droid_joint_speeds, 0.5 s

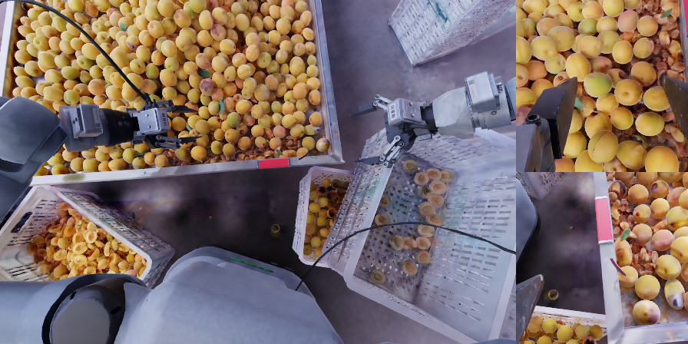R joints -136 -34 115 88 52 -16 -86, 427 -115 632, -20 65 -73, 95 31 2, 101. L joints 153 -16 -135 -129 -56 31 50, 369 227 612, 48 -59 -65, -87 -42 -27, 57. Camera 209 29 1146, 17 5 -98, 29 -96 0

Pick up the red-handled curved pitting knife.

[0.14, -0.12, -0.22, -0.07, 0.10, 0.10, 0.01, 0.00, 0.01, 0.05, 0.00, 0.00, 0.01, 0.01, -0.01, 0.45]
